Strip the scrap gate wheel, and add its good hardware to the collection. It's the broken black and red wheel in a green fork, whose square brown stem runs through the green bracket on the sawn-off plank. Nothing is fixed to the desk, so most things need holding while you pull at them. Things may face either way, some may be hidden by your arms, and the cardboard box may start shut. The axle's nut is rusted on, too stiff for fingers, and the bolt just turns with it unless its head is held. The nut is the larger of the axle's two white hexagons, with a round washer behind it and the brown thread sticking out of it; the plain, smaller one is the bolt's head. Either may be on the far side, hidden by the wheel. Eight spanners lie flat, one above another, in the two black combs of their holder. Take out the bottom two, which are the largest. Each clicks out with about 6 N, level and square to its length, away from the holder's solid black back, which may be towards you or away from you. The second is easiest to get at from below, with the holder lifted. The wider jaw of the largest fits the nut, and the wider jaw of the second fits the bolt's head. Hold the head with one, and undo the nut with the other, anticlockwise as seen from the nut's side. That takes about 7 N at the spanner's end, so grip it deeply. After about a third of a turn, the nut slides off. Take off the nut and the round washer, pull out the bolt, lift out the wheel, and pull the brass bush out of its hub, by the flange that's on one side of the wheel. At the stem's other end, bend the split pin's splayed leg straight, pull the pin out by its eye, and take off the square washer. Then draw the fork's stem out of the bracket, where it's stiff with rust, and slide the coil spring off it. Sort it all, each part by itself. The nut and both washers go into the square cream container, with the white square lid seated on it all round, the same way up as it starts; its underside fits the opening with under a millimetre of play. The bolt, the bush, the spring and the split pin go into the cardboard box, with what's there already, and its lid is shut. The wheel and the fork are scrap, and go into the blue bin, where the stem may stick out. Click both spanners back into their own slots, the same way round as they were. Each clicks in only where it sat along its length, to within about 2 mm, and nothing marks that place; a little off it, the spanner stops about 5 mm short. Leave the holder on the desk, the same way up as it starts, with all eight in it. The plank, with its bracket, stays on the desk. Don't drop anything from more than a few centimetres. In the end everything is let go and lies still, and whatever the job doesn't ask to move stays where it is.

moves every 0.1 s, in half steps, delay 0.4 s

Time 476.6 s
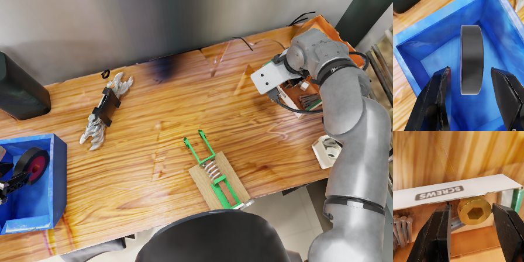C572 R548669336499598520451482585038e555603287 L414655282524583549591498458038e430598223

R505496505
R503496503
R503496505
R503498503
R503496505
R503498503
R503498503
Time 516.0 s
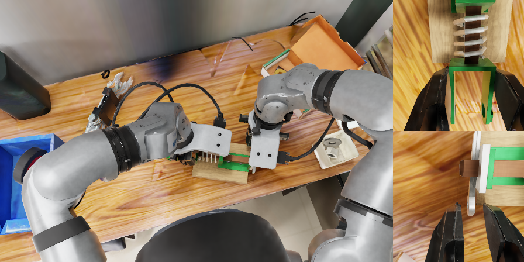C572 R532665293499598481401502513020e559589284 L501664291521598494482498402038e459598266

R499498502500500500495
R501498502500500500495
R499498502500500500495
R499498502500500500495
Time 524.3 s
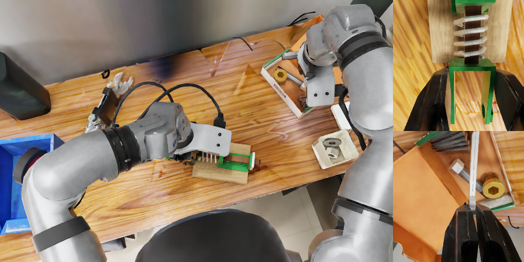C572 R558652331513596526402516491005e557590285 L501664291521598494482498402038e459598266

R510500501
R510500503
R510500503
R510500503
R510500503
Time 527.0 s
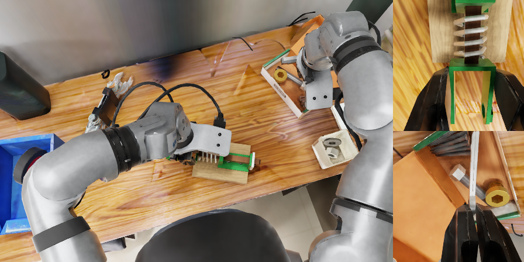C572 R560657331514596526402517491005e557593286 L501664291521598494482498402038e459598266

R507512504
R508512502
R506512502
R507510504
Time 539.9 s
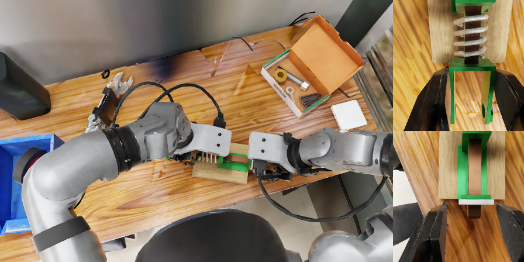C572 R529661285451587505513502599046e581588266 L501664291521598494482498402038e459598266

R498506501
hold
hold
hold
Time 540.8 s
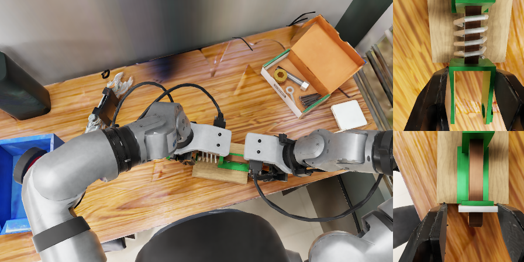C572 R528663285451587505513502599046e579588269 L501664291521598494482498402038e459598266

R499498502502500501488
R499498502500500500488
R500500500501500498488
R500500500501500498488
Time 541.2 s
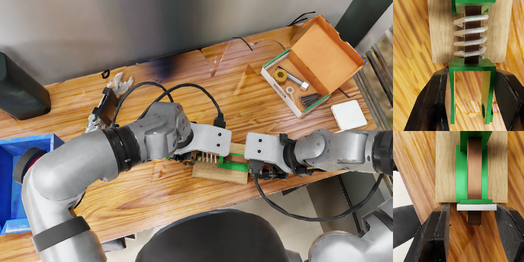C572 R528663286451587505514502599039e579588269 L501664291521598494482498402038e459598266

R500500500501500498494
R499500498500498500494
R499500498500498500494
R499500498500498500504
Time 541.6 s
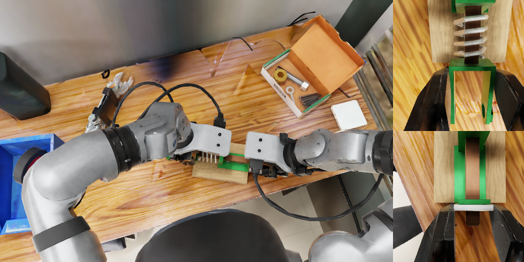C572 R528663286451587506514501599031e579588268 L501664291521598494482498402038e459598266

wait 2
R509500496
R520500495
R528500495
R530500496
R528494495
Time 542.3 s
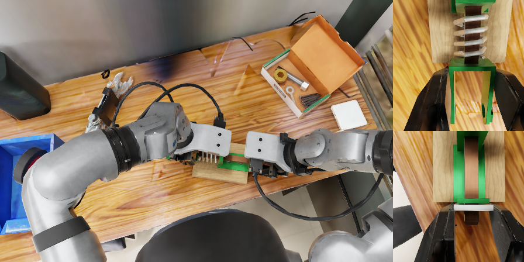C572 R528663286451587506515501599031e580588268 L501664291521598494482498402038e459598266

R528486495
R527448499499500496500
R526412503498502491500
R527430501495504488500
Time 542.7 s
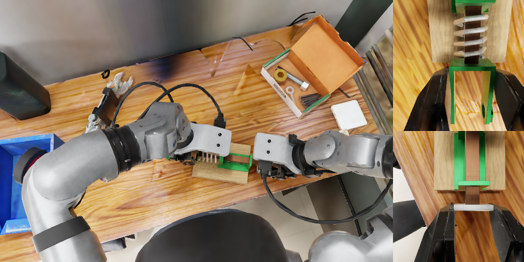C572 R532662285451587506514501599031e582588264 L501664291521598494482498402038e459598266

R530472496490506485500
R535498499490506483500
R535496509496508484500
R536496512498508485500
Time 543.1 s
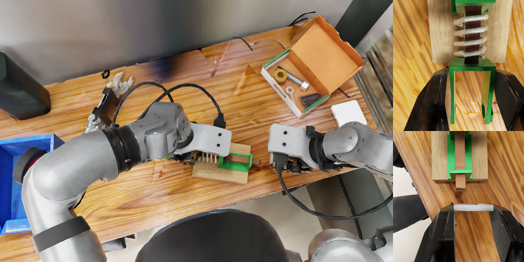C572 R537652287452587509517499599031e586586255 L501664291521598494482498402038e459598266

R535498516497508487500
R537498516497510487500
R539496517498510485500
R539496517498510483500
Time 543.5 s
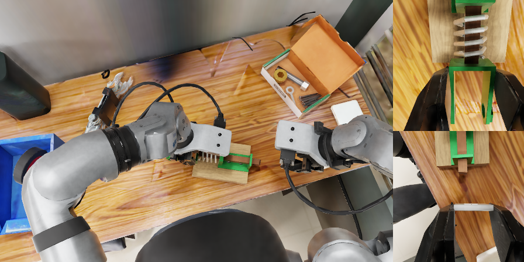C572 R542651286460592504520504598031e586586252 L501664291521598494482498402038e459598266

R539496517498508483500
R539496517498508485500
R535496516500508485500
R537496516500508485500
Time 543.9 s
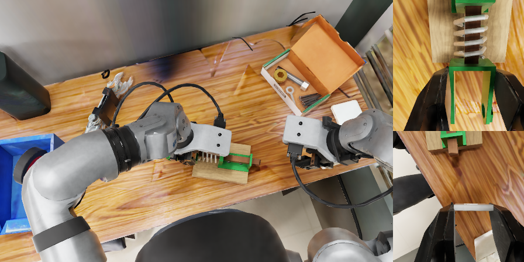C572 R547651287467594503525506597031e586586252 L501664291521598494482498402038e459598266

R537496516498508485500
R539496519498508483500
R537496516498508483500
R535496516500508485500
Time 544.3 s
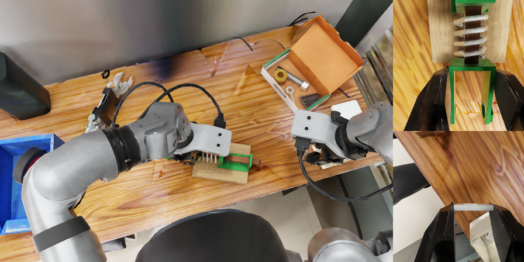C572 R553651289475597502530506595031e586586252 L501664291521598494482498402038e459598266

R533496515499508487500
R529498514499508489500
R526498511499506489500
R524496511499506489500
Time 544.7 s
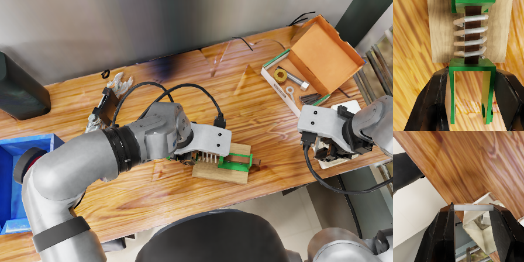C572 R558651290483598501534505594031e586586253 L501664291521598494482498402038e459598266

R524496511501504490500
R522496512501504490500
R520496511500504492500
R520496511500506492500
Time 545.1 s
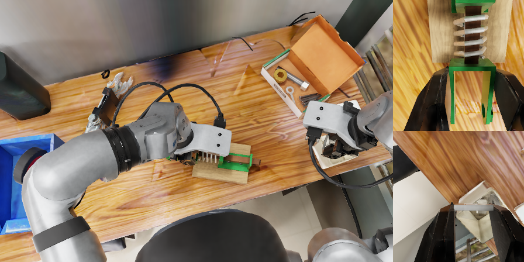C572 R562651291488599499538505592031e585586254 L501664291521598494482498402038e459598266

R518496511502504494500
R518498509502504494500
R516498509502504492500
R516498510500504492500
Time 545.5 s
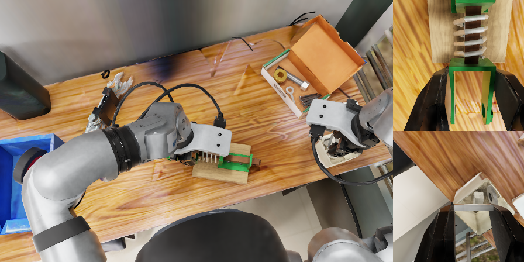C572 R565651292492600498540505592031e585586255 L501664291521598494482498402038e459598266

R516496509500504492500
R518496511500504494500
R518496509500504494500
R518498509502504492500
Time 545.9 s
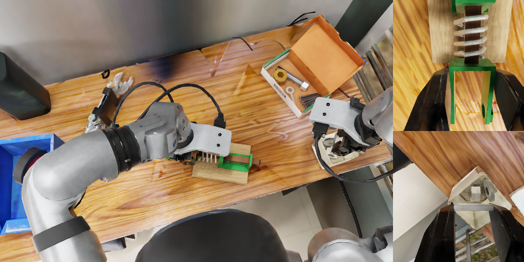C572 R567651293495600498542504591031e585586255 L501664291521598494482498402038e459598266

R516498509500504492500
R517498507500504494500
R512498507
R509498505
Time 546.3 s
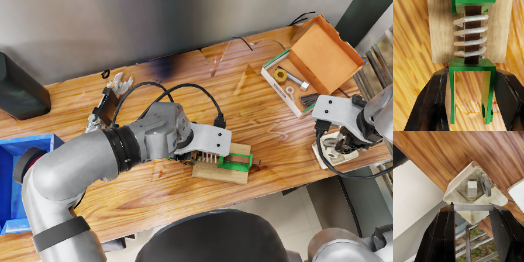C572 R569651293497600497543504590031e585585256 L501664291521598494482498402038e459598266

R507498504
R507498504
R505498503
R505498505
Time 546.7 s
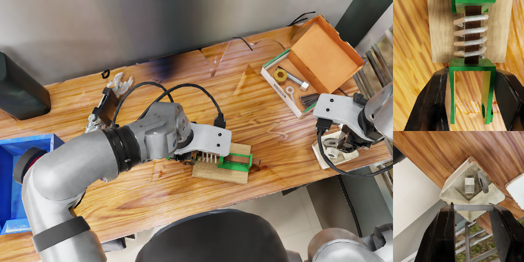C572 R570651294499600496544504590031e584585257 L501664291521598494482498402038e459598266

R505498505
R505498505
R507498504
R507498504
R505498503
R503498503
R503498503
R503498505
R503498505
R503498503
R503498503
R503498503
R503500503
R503500503
R503498503
R503498503
R503498505
R503498505
R503498505
R503498503
R503498503
R503502503
R503506503
R503510503
R503512503
R501512502
R502510501
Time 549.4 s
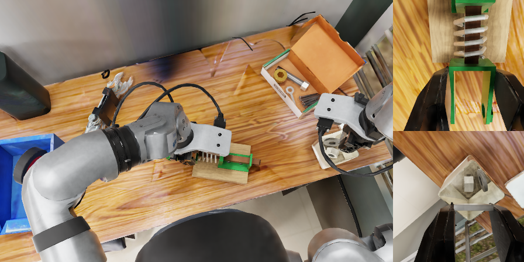C572 R571651294500600496545503589031e584585257 L501664291521598494482498402038e459598266

R502510501
R502510501
R504512501
R501510502
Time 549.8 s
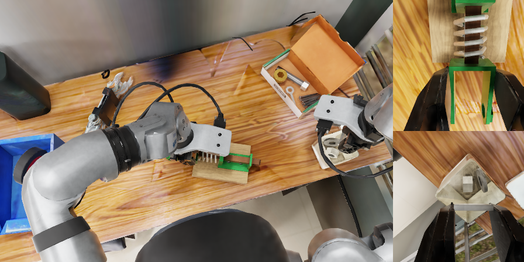C572 R572653294500600496545503589031e584586258 L501664291521598494482498402038e459598266

R501510502
R501510502502502501500
R504510501
R502510501
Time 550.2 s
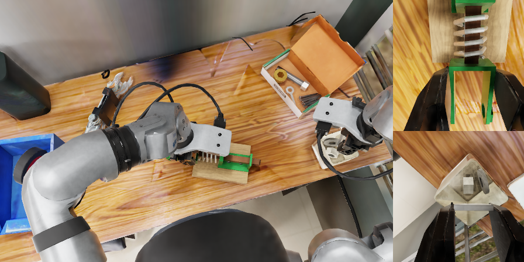C572 R572655294500600496545503589031e584586258 L501664291521598494482498402038e459598266

R502510501
R499512502
R499510502
R501510502
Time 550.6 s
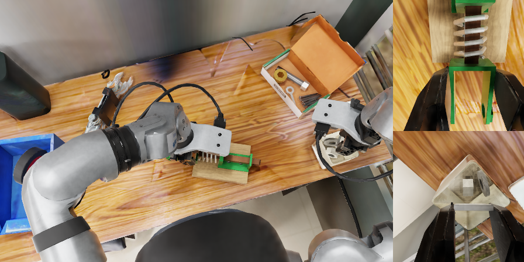C572 R572657294500600497545503589031e584586259 L501664291521598494482498402038e459598266

R502510501
R501510502
R501510502
R501510502
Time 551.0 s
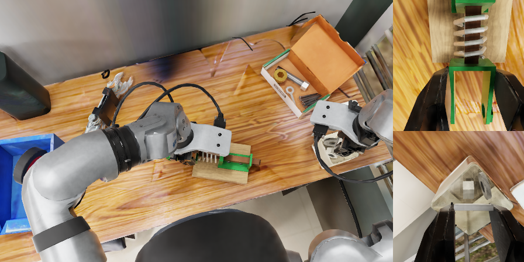C572 R572658294500600497545503589031e584586260 L501664291521598494482498402038e459598266

R502510501
R502510501
R502510501
R500510500
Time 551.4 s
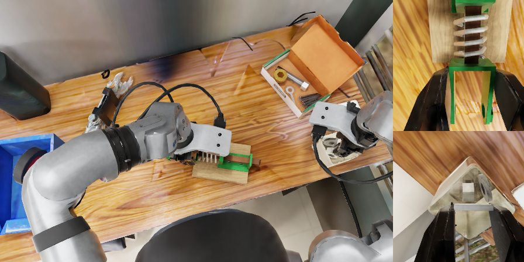C572 R572660294500600497545503589031e583586261 L501664291521598494482498402038e459598266

R500510500
R500512500
R501510502
R501506502
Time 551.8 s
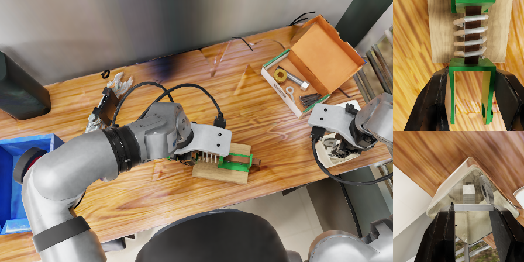C572 R572662294500600497545503589031e583587261 L501664291521598494482498402038e459598266

hold
hold
hold
R502502501498502499514
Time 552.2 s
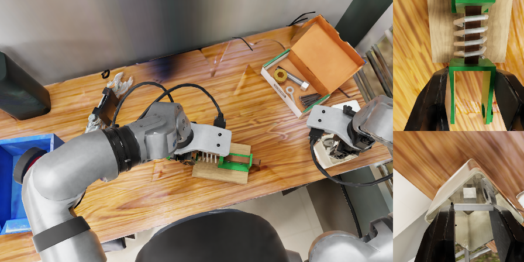C572 R572663294500600497545503589031e583587262 L501664291521598494482498402038e459598266

R502500501498502499506
R501500498
hold
hold
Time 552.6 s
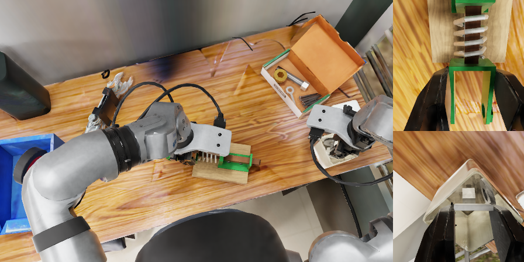C572 R572664294500600497545503589033e582587263 L501664291521598494482498402038e459598266

hold
hold
hold
hold
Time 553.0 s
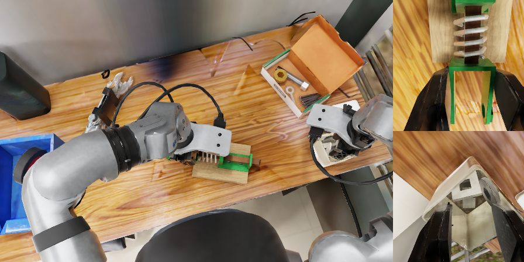C572 R572664295500600497545503589037e582587263 L501664291521598494482498402038e459598266

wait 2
R499466502
R499432502
R493418502504496501500
R486424498503492503500
R476454496505490505500
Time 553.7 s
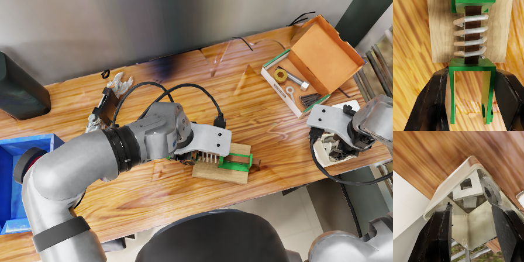C572 R572663294500600496546503589037e583587262 L501664291521598494482498402038e459598266

R469480498504490507500
R466498497504490509500
R462500496505490512500
R459500497507490512500
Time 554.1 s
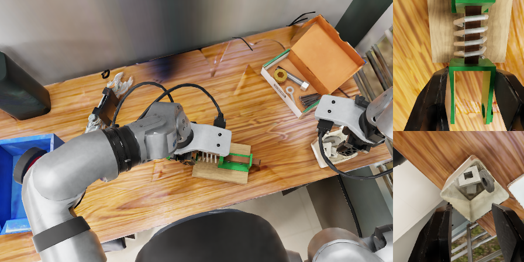C572 R570651293497600497546504589037e585586256 L501664291521598494482498402038e459598266

R461502498507490512500
R467500499505492512500
R467500499505492512506
R466502497505490512506
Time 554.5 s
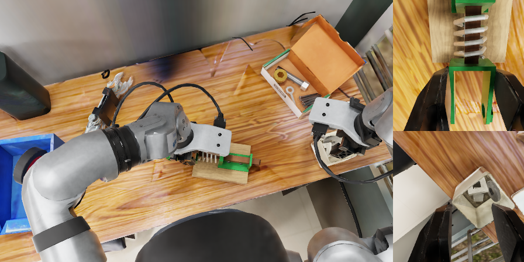C572 R565650292492600498541505591037e585586254 L501664291521598494482498402038e459598266

R462504496505490512500
R462504494505490514500
R462504494505490514500
R460504494505490514500
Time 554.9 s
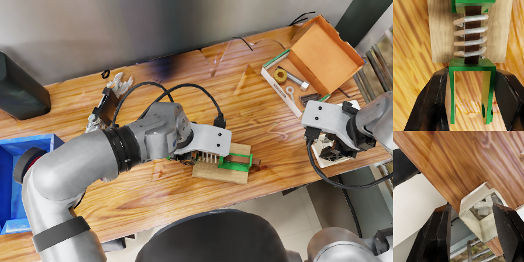C572 R560650291486599501538505593040e586586254 L501664291521598494482498402038e459598266

R466502495503492511500
R466502495503492511500
R464502495505492512500
R460504494505490512500
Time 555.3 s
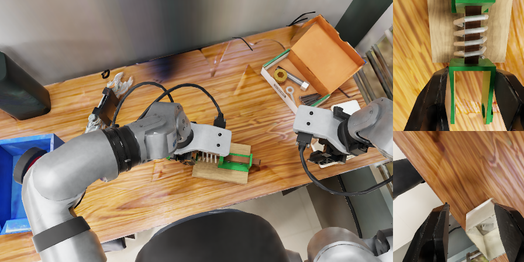C572 R554651290478598503533504594042e586586253 L501664291521598494482498402038e459598266

R461504492505490514500
R463504492503490513500
R463504490503490513500
R467506491501492511500
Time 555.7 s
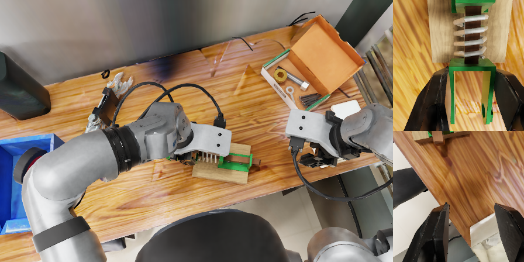C572 R549651289472596505529504595042e586586253 L501664291521598494482498402038e459598266

R477504492502494507500
R479504492500494506500
R479504492500494506500
R477504494500494508500
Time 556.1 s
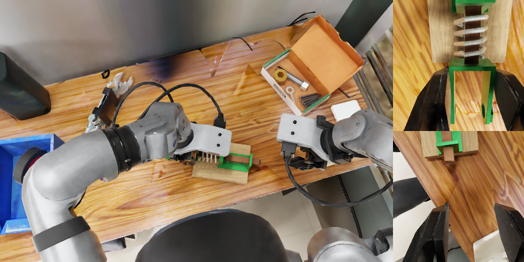C572 R544652288465594506525503597042e586586254 L501664291521598494482498402038e459598266

R477502494502494509500
R479502492502494507500
R479504492500494506500
R481504493500496506500
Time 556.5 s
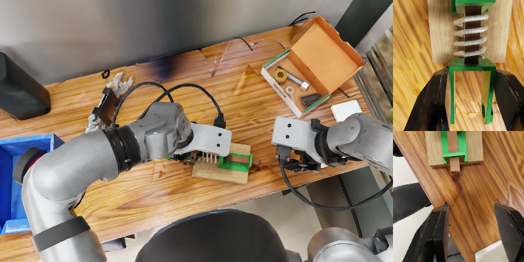C572 R541652287462592506522503597042e585586255 L501664291521598494482498402038e459598266

R483504493498496506500
R485502494501496504500
R486502492499496504500
R484502491501496504500
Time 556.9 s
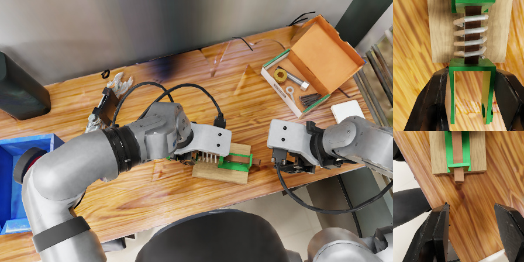C572 R538652287459591507520502598042e585586255 L501664291521598494482498402038e459598266

R484502491498496506500
R484504491498494506500
R483504493498494506500
R485502496501496504500
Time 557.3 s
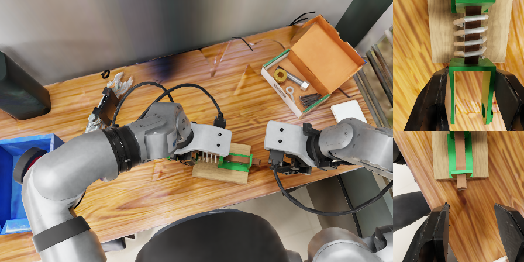C572 R536653287457590507519502598042e585586256 L501664291521598494482498402038e459598266

R486502496501496504500
R487502494
R489502493
R493502494
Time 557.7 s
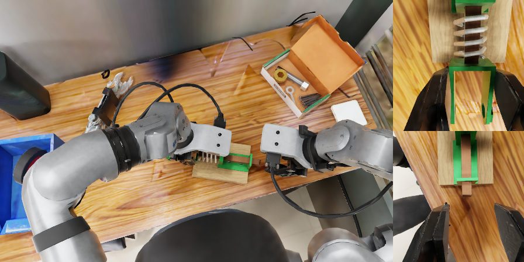C572 R534653286454589506517502599042e585586257 L501664291521598494482498402038e459598266

R495502495
R495502495
R495502495
R495502495
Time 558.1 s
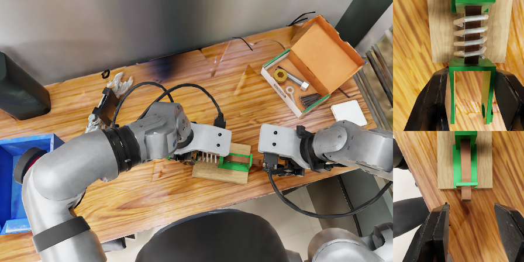C572 R533653286453588507516501599042e584586258 L501664291521598494482498402038e459598266

R497500495
R497500497
hold
hold
hold
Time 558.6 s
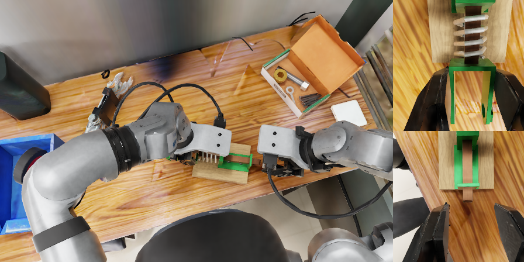C572 R532653285453588506516502599042e584586258 L501664291521598494482498402038e459598266

hold
R496508501
R491518502501498502500
R489522503
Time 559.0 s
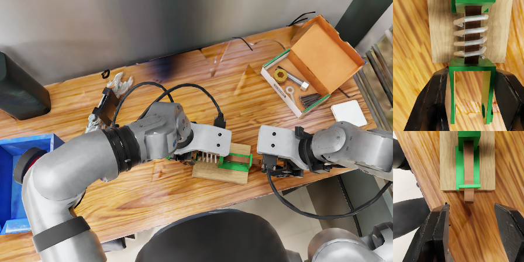C572 R532653285453588506515502599042e584586259 L501664291521598494482498402038e459598266

R490520506
R492518508
R492516506
R494516507501502502500
R494514507
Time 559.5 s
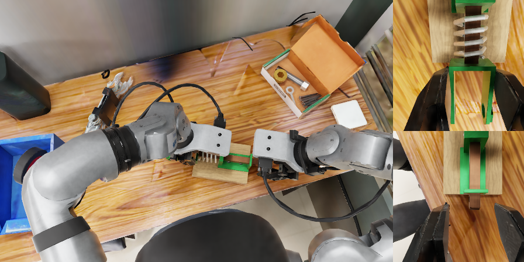C572 R530656284451587504513503599042e583586261 L501664291521598494482498402038e459598266

R496512507
R498508508
R498506506
R497508505
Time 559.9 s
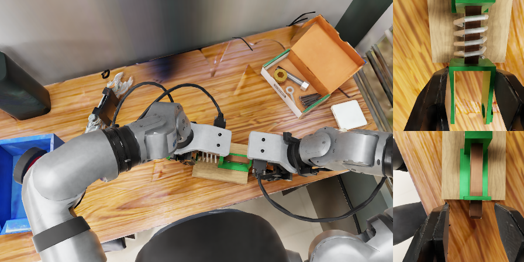C572 R528659284451587504513503599042e581587265 L501664291521598494482498402038e459598266

R497510503
R497510503
R497508505
R497508505
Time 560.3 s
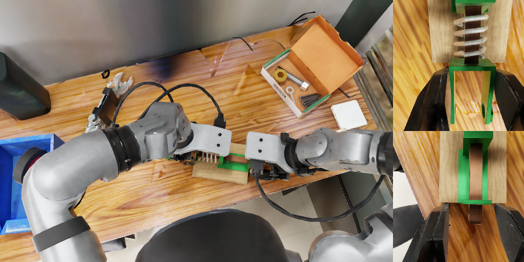C572 R528661285451587504513502599042e580588267 L501664291521598494482498402038e459598266

R497508505
R497508505
R497510505
R497510505
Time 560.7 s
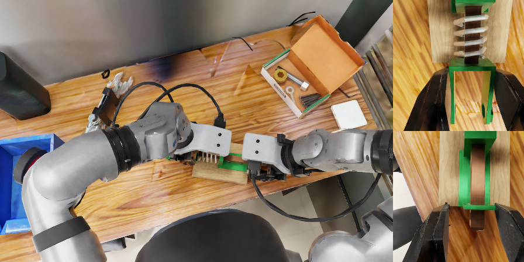C572 R526663285451587504513502599042e579588269 L501664291521598494482498402038e459598266

R498506506
R500502506
R501500504
hold
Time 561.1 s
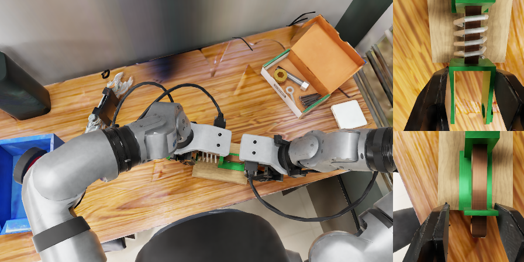C572 R526664285451587504513503599042e578589271 L501664291521598494482498402038e459598266

hold
hold
R501498504
hold
